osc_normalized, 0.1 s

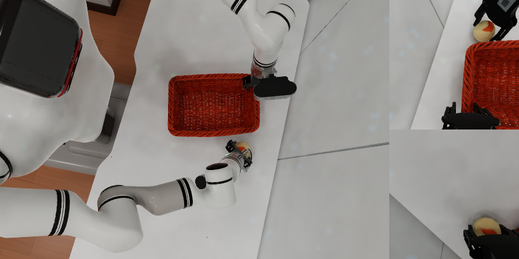R 451 -6 31, 23 33 -92, -82 57 0, 62. L 450 203 84, 13 3 -99, -96 -25 -14, 42. Camera 320 -104 892, -4 16 -99, 97 23 0

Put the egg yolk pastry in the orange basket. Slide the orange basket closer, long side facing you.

[0.000, 0.000, 0.000, 0.000, 0.000, 0.000, -0.91, 0.000, 0.000, 0.000, 0.000, 0.000, 0.000, -0.19]
